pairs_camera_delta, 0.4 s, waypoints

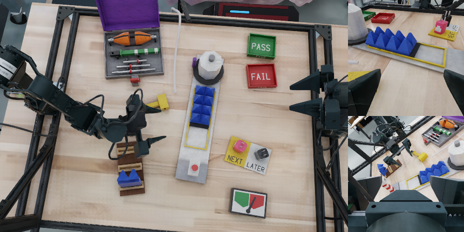R 295 -47 723, -91 4 41, 29 -64 71, 79. L -45 26 926, 90 -7 43, 20 95 -26, 79. Camera 964, 0 -26 -97

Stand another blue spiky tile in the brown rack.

R: position x=-64 y=+1 z=+15 rotation rx=-16.5 ry=+19.0 rz=+2.9 grip=+1 | L: position x=+0 y=+0 z=+0 grip=+1
